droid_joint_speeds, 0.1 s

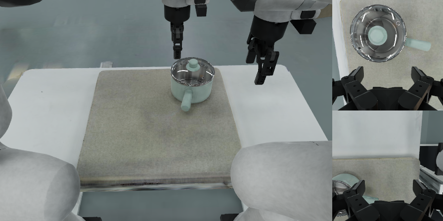R joints 0 -40 -1 -154 0 113 44, 327 -254 303, -3 2 -100, -100 0 3, 85. L joints -12 10 -20 -113 3 122 12, 505 -59 258, -1 -1 -100, -100 1 0, 85. Camera -195 -14 722, 68 -1 -74, -2 -100 -1

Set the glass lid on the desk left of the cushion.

[0.00, 0.00, 0.00, 0.00, 0.00, 0.00, 0.00, 0.00, -0.10, 0.19, 0.01, 0.22, 0.09, 0.03, -0.10, 0.00]
